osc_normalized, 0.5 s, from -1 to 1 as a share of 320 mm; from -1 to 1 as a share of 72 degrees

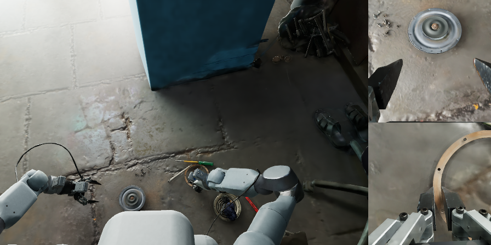R 394 -129 14, 15 33 -93, 90 -44 -1, 10. L 328 333 171, 0 -69 -72, -100 0 0, 81. Camera 38 -50 1453, 46 -2 -89, -2 -100 2

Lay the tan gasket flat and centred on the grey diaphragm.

[-0.026, -0.023, 0.107, -0.171, 0.212, 0.002, 1.00, 0.000, 0.000, 0.000, 0.000, 0.000, 0.000, -0.58]
